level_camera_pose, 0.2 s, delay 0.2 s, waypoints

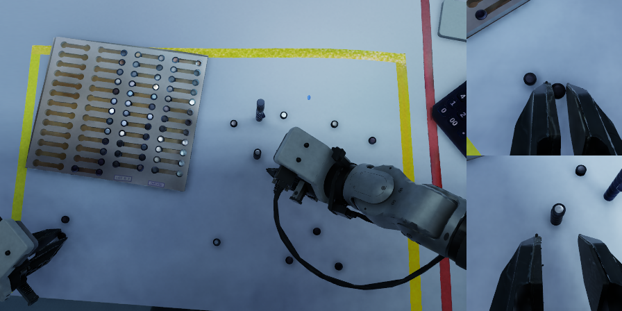R 46 652 114, -64 68 34, 48 1 88, 25. L -261 658 10, 52 70 49, 70 -2 -72, 9. Camera 689, -3 98 19, 100 3 0
R512663279436568534548501588025 L435665253552570549570498428009

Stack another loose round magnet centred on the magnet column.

R514663275435568534547501588025 L442663256552569550570499429000
